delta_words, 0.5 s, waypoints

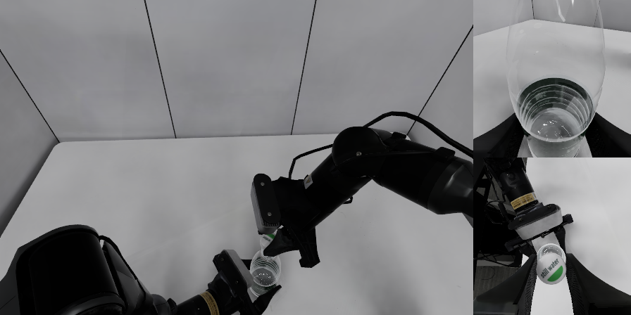R 55 426 213, -46 89 -8, -16 0 99, 30. L 57 589 211, 77 37 52, 56 0 -83, 59. Camera 636, 0 73 69, 100 0 0

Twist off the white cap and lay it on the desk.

R right 118 down 10 away 86 tipnear 1 cw 26 close 6 L left 16 up 20 away 39 ccw 6 tipleft 1 close 7
